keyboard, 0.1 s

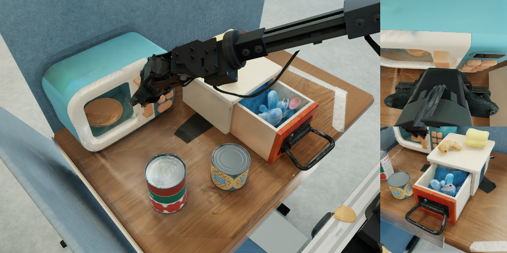R -74 365 394, -42 82 38, 69 2 72, 19. Camera 457, 0 75 67, 100 0 0

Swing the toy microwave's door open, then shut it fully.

> d1 s1 x6
